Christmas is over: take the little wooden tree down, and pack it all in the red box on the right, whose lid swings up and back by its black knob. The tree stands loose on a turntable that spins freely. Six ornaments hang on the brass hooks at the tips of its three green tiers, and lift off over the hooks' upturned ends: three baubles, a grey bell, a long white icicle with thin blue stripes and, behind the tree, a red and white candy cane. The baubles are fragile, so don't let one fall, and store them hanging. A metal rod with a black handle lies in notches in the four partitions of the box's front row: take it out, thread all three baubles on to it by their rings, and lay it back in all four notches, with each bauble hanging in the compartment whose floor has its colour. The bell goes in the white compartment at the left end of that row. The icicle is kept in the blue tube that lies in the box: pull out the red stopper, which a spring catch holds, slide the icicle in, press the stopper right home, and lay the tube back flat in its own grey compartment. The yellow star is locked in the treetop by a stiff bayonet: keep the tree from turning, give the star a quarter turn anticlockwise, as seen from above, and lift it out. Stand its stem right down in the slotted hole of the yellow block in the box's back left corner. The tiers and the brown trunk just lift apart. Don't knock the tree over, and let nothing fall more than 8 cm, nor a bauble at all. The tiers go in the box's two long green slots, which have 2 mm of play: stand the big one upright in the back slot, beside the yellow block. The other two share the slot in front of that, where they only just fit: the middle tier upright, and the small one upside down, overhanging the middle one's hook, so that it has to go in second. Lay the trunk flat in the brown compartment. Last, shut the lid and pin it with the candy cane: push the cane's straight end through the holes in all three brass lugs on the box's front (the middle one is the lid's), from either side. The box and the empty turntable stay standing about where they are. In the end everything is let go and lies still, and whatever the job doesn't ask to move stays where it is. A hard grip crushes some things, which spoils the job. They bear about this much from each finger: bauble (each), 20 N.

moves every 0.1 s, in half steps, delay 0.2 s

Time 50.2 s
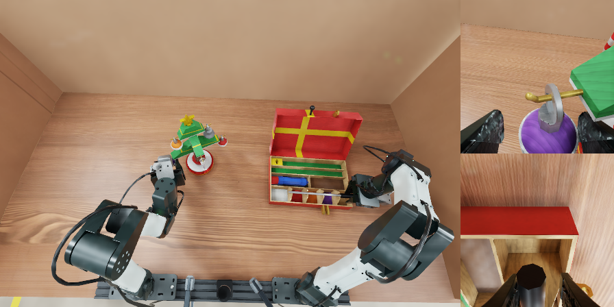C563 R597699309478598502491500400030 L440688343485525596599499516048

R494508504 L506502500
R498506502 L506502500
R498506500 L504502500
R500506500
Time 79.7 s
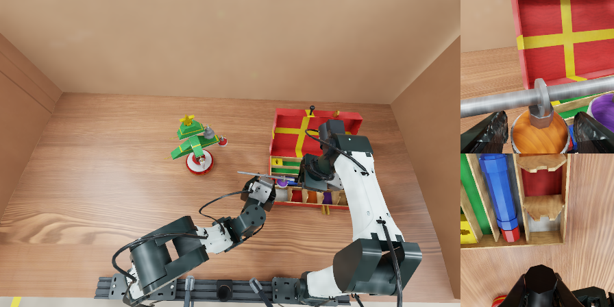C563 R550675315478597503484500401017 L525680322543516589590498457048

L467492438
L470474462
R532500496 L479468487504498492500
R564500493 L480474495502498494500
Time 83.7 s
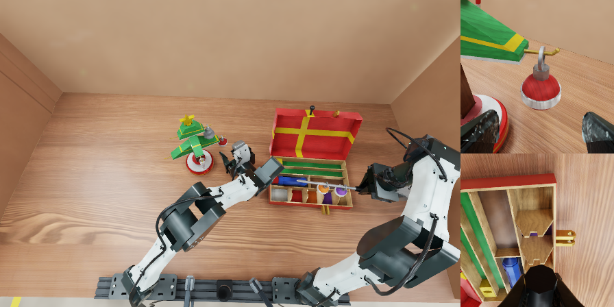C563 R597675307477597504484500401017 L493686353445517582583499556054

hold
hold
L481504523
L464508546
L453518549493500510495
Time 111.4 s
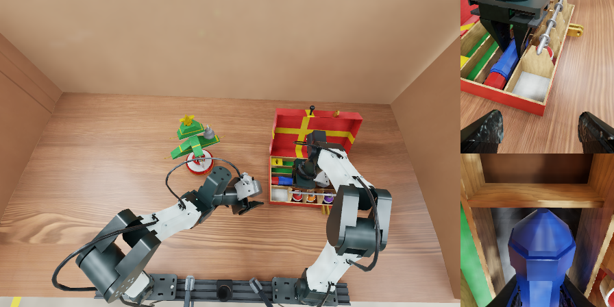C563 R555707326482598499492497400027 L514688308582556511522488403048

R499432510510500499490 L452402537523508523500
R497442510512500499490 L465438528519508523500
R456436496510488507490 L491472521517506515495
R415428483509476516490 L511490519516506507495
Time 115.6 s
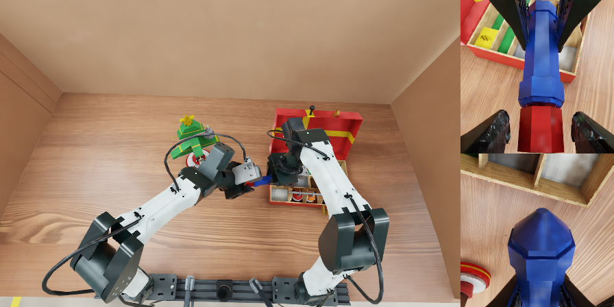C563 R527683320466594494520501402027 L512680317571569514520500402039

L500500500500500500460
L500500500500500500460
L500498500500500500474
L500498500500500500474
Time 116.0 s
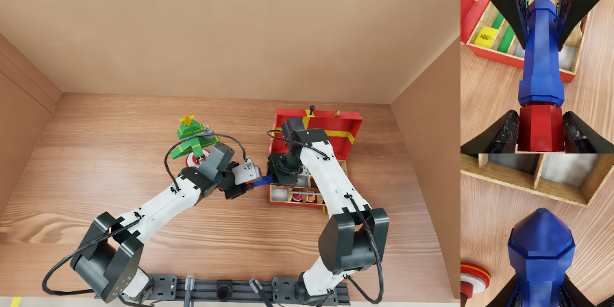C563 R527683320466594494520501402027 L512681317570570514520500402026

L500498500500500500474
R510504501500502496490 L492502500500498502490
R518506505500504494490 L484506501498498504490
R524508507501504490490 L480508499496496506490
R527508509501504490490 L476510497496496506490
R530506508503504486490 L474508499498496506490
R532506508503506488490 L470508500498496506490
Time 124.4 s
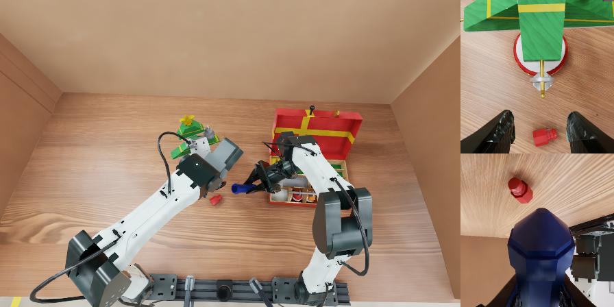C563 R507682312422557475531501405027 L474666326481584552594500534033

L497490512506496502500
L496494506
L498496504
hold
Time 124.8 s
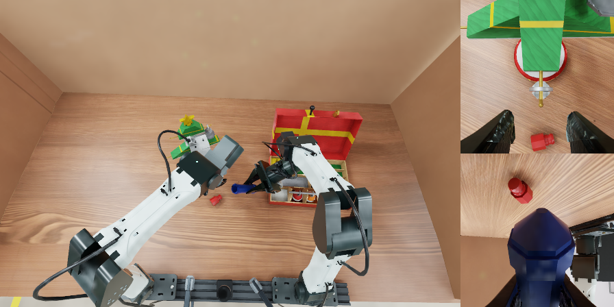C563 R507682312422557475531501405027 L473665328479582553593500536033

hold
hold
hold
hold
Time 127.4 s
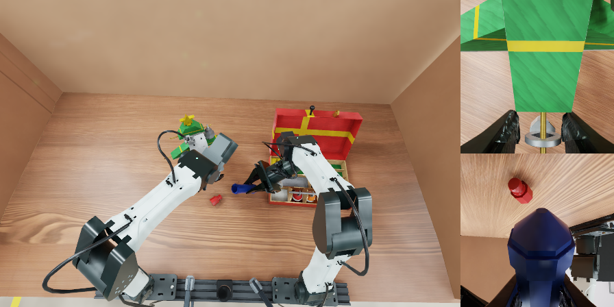C563 R507682312422557475531501405027 L471673334479582553593500538027

L500496500500498500492
L502496500500498500493
L502496500502498500493
L502494502502498500493
L502486500
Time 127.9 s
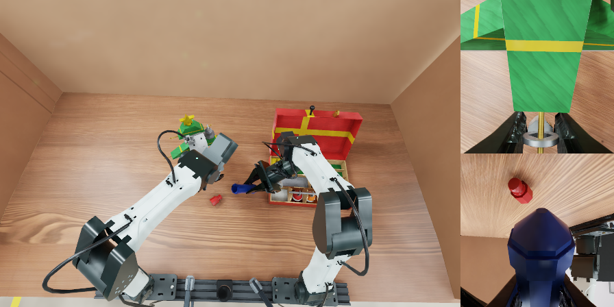C563 R507682312422557475531501405027 L471673334479582553593499538017

L502478498
L504478502
L504480506
L508482496
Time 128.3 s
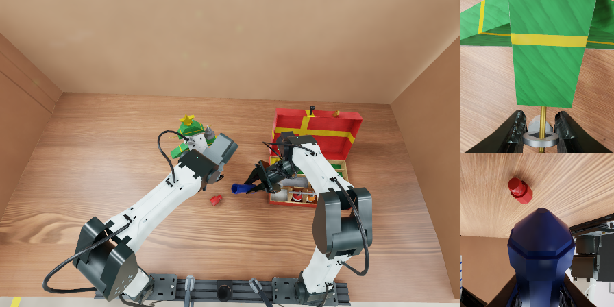C563 R507682312422557475531501405027 L471672333478583552592501538017

L511482485
L517478473
L518474465
L520472455506498496490
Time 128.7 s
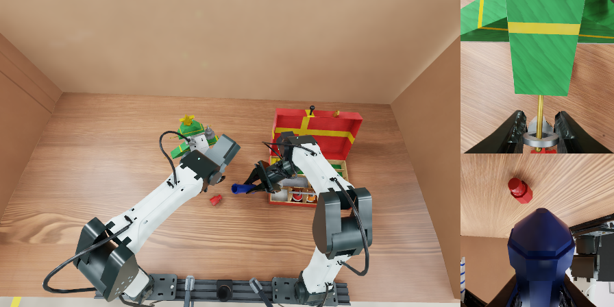C563 R507682312422557475531501405027 L472673330477583551593502538017

L519468447508498494490
L515468453516512491490
L510470461521528489490
L500470472527544488490
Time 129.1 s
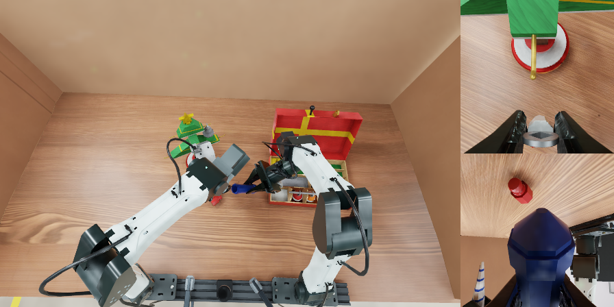C563 R507682312422557475531501405027 L477670323481582553594499535016

L497472474530556492490
L498476472530566496490
L502482468528572498490
L504488466528576502490
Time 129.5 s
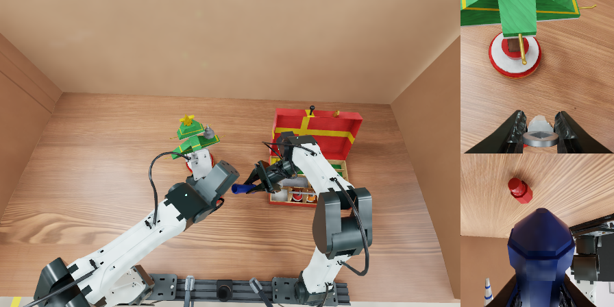C563 R507682312422557475531501405027 L479664320504570571598482512016

L506490468530576502490
L512490467530578502490
L516492465532580500490
L520490461532580498490
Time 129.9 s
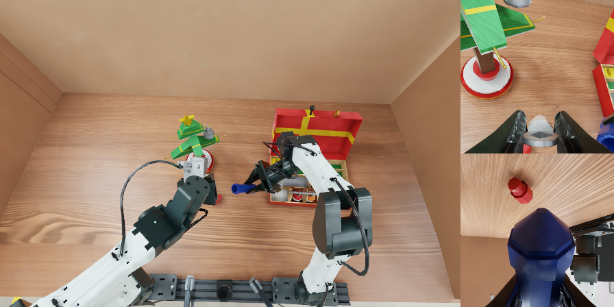C563 R507682312422557475531501405027 L479661317533555577594478475016

L526490457534582498490
L531488452534586496490
L531488450536588494490
L531488446538588492490
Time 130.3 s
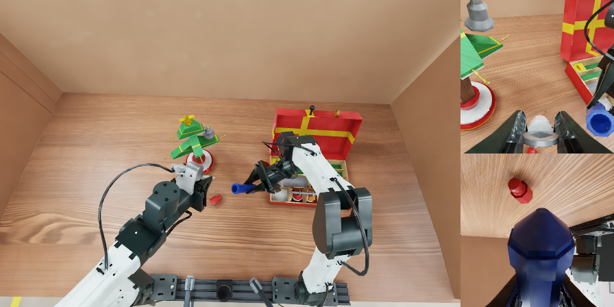C563 R507682312422557475531501405027 L479658315559539571580482443016

L533488440538588492490
L531498442532582494490
L527504446528576494490
L536516454520558495490
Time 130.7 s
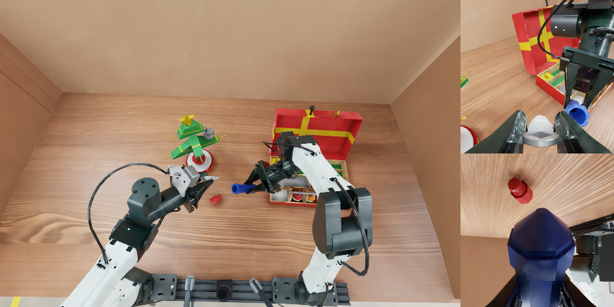C563 R507682312422557475531501405027 L482654312583524551554493416016

L544528460512544495490
L540536470504528498490
L535538478500518500490
L525534487500510500490
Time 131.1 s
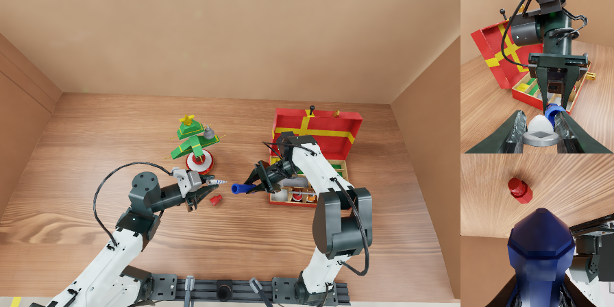C563 R507682312422557475531501405027 L487656309592517534535499406016

L522532493500506500490
L512528495
L506522494
L502514492
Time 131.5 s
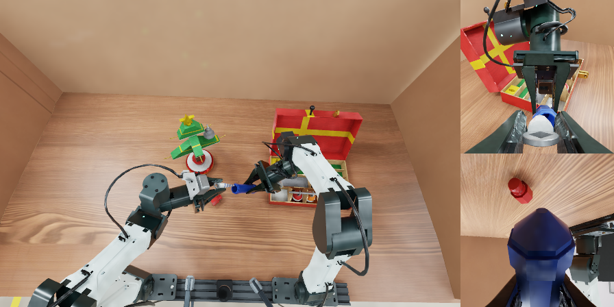C563 R507682312422557475531501405027 L491659308594517531531500405016

L502510492
L500510492
L499510490
L500508492
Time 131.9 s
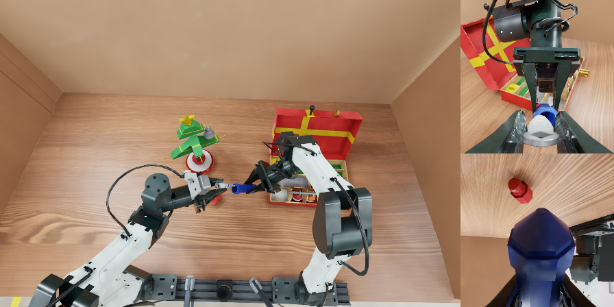C563 R507682312422557475531501405027 L491660308593517531532500405016

L502504494
L502502496
L502500496
L502500496
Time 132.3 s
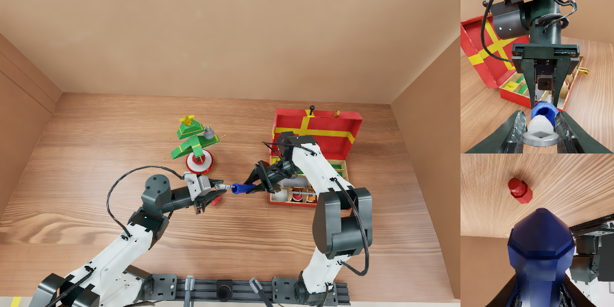C563 R507682312422557475531501405027 L491661308593517531532500405016

hold
hold
hold
hold
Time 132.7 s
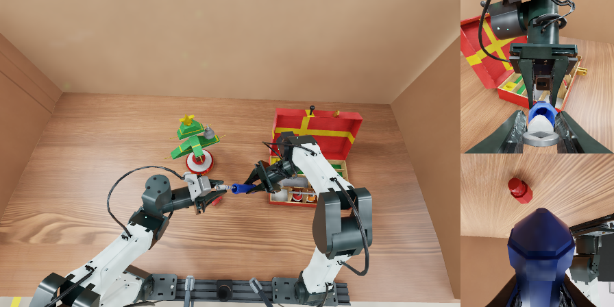C563 R507682312422557475531501405027 L491661307594517530531500405016

L506506502
L510512503
L518522505498500500490
L519528509
L519526511496496502490
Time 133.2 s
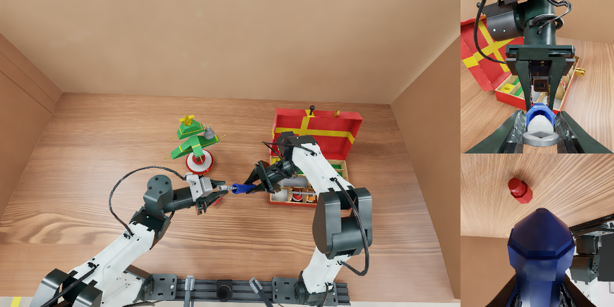C563 R507682312422557475531501405027 L493662307595516528528500404016

L509518512496494502490
L507512512498494502490
L507510514500494500490
L511512513
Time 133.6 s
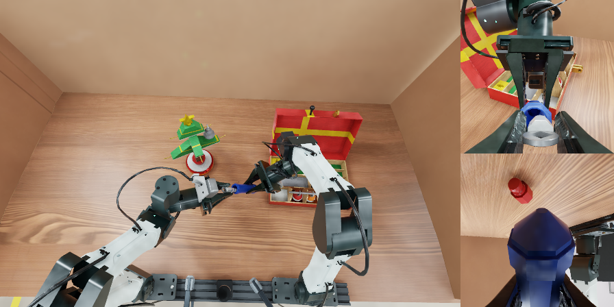C563 R507682312422557475531501405027 L496666307595517527528499404016

L511514513
L511514513498494502490
L509510512
L505504510
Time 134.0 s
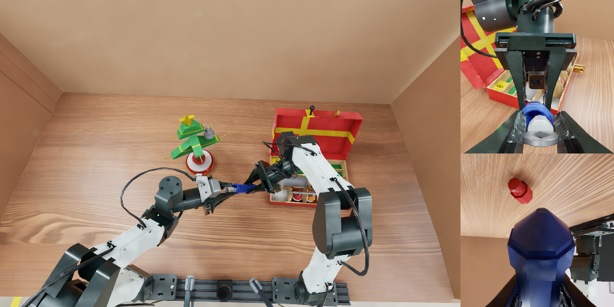C563 R507682312422557474531501405027 L498668308595518527528499404016

L503498510
L502496508
L502496508
L502496508
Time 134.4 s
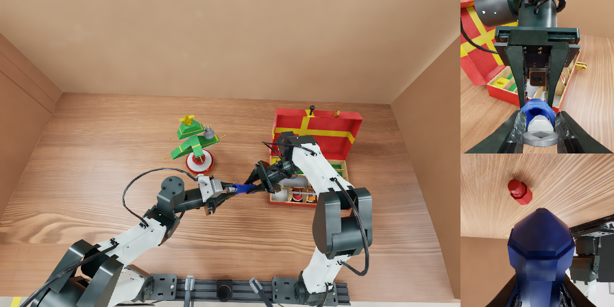C563 R507682312422557474532501405027 L498669308594518528529498404016

L502496508
L502494508
L500494506
L500494506
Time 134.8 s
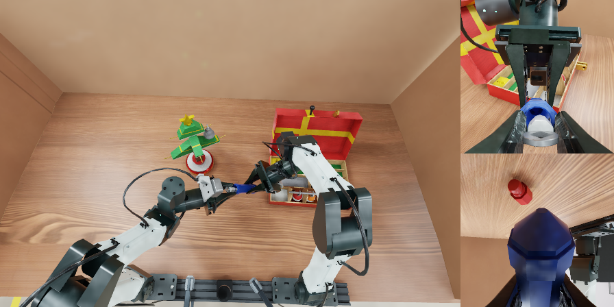C563 R507682312422557474532501405027 L498669308594519528529498404016

L500494506
L500494506
L500494504
L500494504
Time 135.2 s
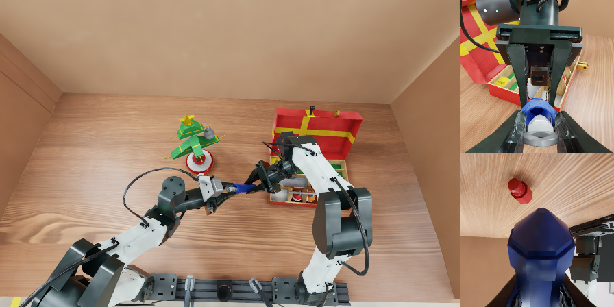C563 R507682312422557475531501405027 L498669309594519529530498405016

L500496502
hold
hold
hold
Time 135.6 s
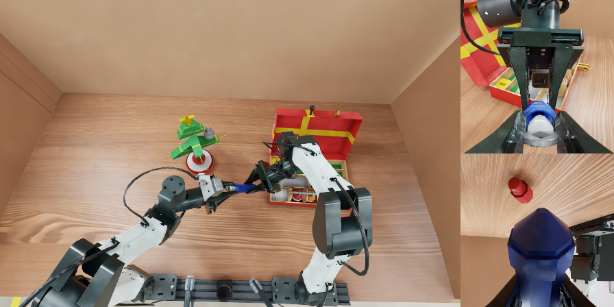C563 R507682312422557475531501405027 L499669309594518529530498405016

L500500500500500500514
L500500500500500500514
L500500500500500500510
hold
hold
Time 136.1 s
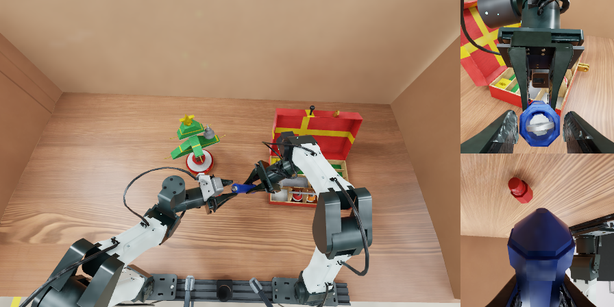C563 R507682312422557475531501405027 L499669309594518529530498405029

hold
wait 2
L464522494496494508500
L427544490493488516500
L417582488489480527506
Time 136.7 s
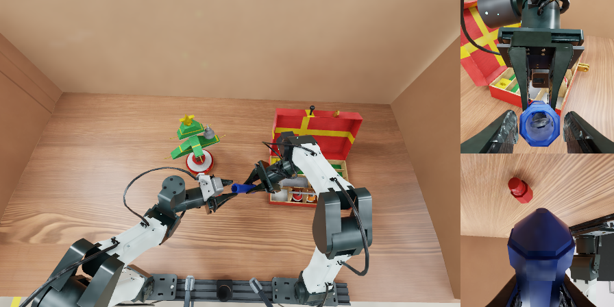C563 R507682312422557475531501405027 L498669309594519529530497405029

L427610486490478535506
R525502511505506480490 L439634487486478541507
R549502521512510461490 L437642491486474543500
R566500528517512445490 L444630495486474541500
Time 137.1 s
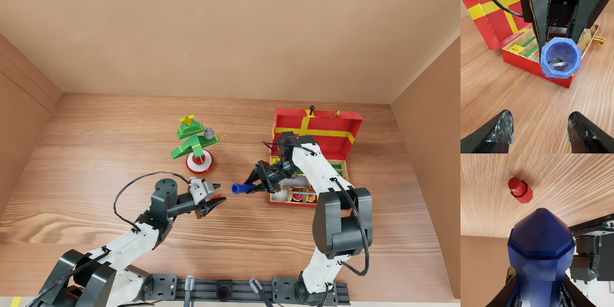C563 R507682312422558474531500405027 L487682309586535537541496409037

R574492530523512437490 L446614493488476537500
R576486530524512433490 L458584494492482529500
R578490530524514433490 L463570490493488522500
R570492526521514439490 L475548487495492514500
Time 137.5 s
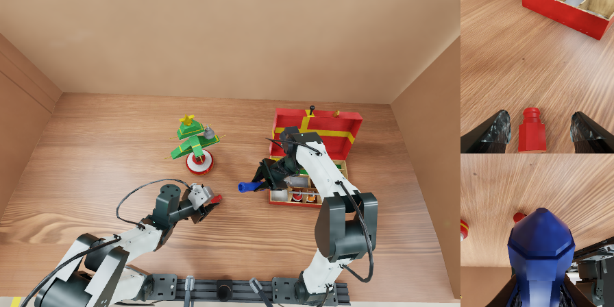C563 R516684315440578481527498404027 L480698310573552545553498415038

R563490523517512447490 L483534483495498510500
R541486518514508463490 L487526481494500506500
R523482513513504477490 L489524479494500506500
R510482507511502487490 L491524476494502506500
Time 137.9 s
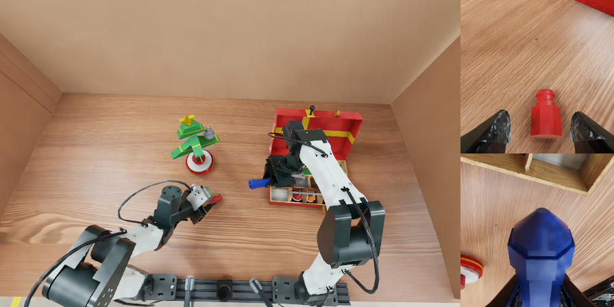C563 R526685319461591488521497402027 L478702311569555547556500417038

R504480504512500491490 L491524478494502504500
R500478504512500493490 L491518482496502504500
R500478502510500495490 L495512488
R498480502510500495490 L500504494
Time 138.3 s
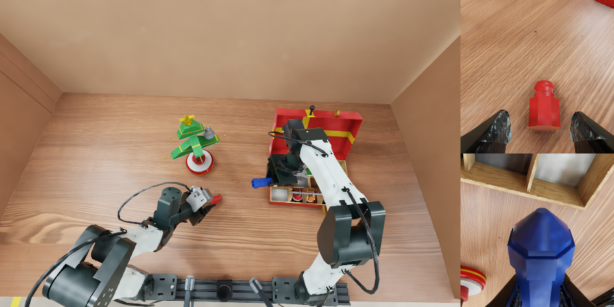C563 R527685319464593489520497402027 L477704309568557546556500417038

R500490502
hold
hold
hold
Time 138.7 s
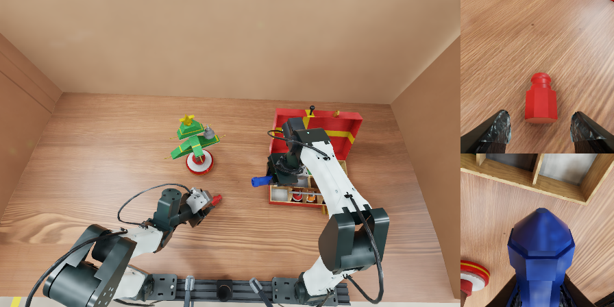C563 R527682319465594494520501402027 L477705308568558546556500417038

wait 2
L510516505498498498500
L517532511
L525540515
L527534521496494500500
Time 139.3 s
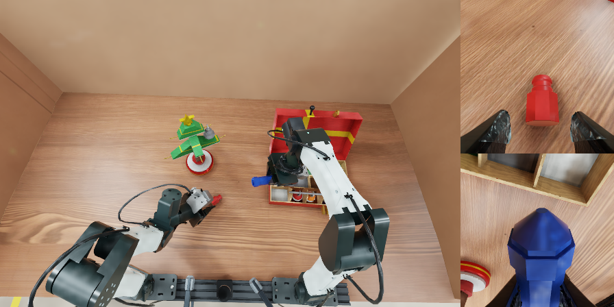C563 R527682320466594494520501402027 L478707309568557546555501417038

L523510525500494498500
L516494527504494498500
L507492522502494498500
L505492520502494498500
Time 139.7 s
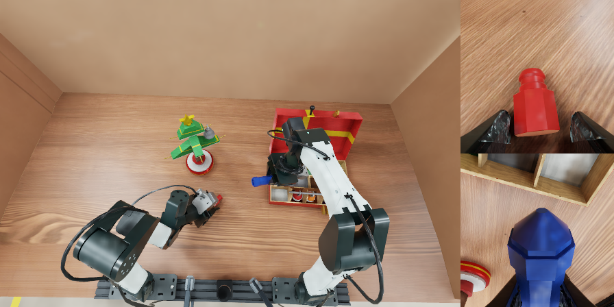C563 R527682320466594494520501402027 L481712309568558544555499417039

L505492520502494498500
L505492518
L505492514
L505494510
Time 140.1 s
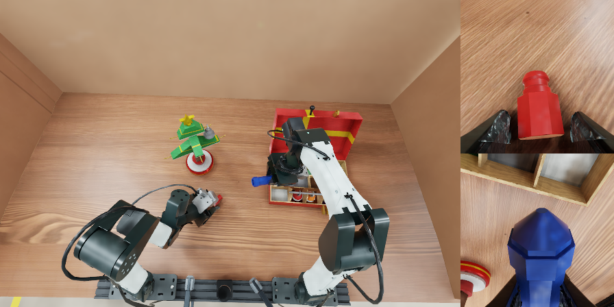C563 R527682320466594494520501402027 L481712310567558546557499418039

L504496506
hold
hold
hold
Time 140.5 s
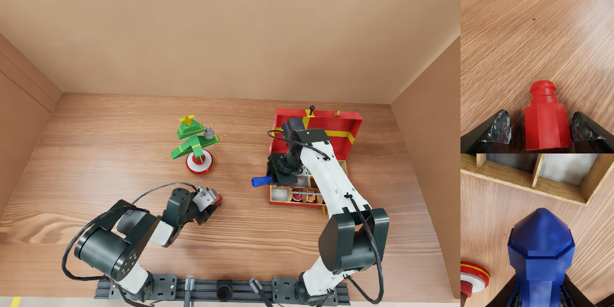C563 R527683319466594494520501402027 L482711311567558547558499418039

hold
L502500498500490500500
L504500494500478500500
L500504492498480500461
L485512491494482502461
L480514493494488502474
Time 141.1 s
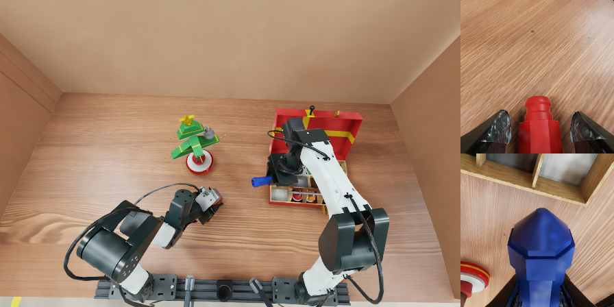C563 R527683319466594494520501402027 L485709312566555551561501421026

L481514489494492504474
L483514487494496504474
L493474490494516508490
L502436496493536510490
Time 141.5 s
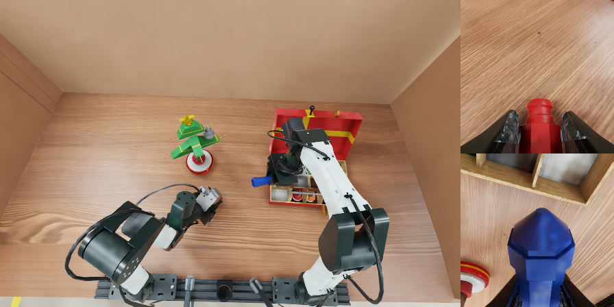C563 R527683319466594494520501402027 L484709313564555554564500423026

L536386502499556514490
L577340518508570508490
L600314531520572501490
L598322529522570499490
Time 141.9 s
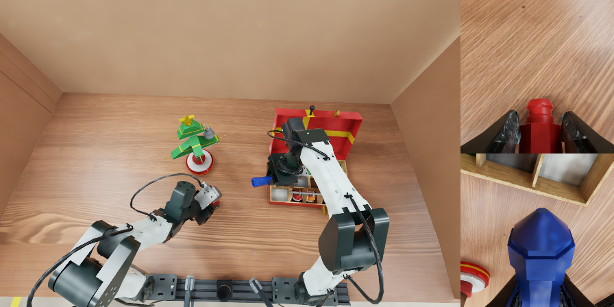C563 R527683319466594494520501402027 L484703309562573530551492414026

L589374517518554497490
L583418518516538493490
L571466510508524496490
L558488505504514496490
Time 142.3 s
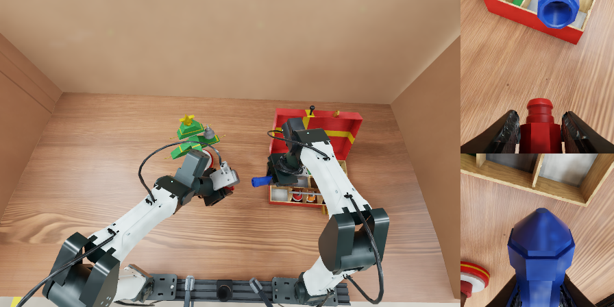C563 R527683319466594494520501402027 L498681315568572518526499403026

L550488507504508496490
L545484512504504494490
L533480514504502494490
L521478513504502494490
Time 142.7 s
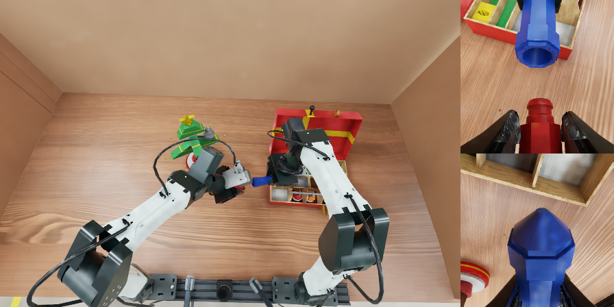C563 R527683319466594494520501402027 L505682314568572513520499402026

L515478511504502496490
L513478511506502496490
L513480509504502496490
L512480507504502496490
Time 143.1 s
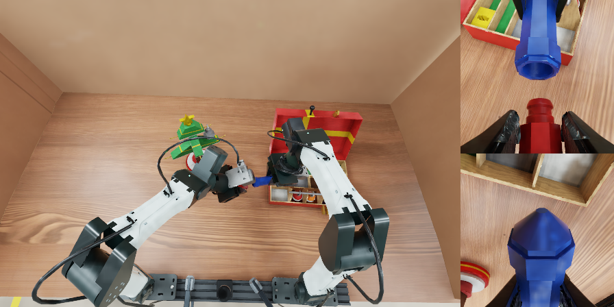C563 R527683319466594494520501402027 L506682315568572514521499402026

L510484505
L506490502
L504496500
hold
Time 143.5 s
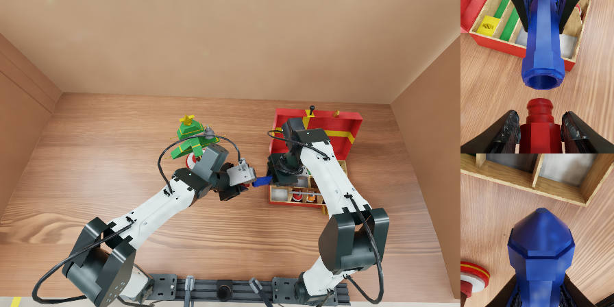C563 R527683319466594494520501402027 L508680316569571515521501402026

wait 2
L506496498
L512494499500504498490
L512494499
L512496497498504500490
L512496497498506500490
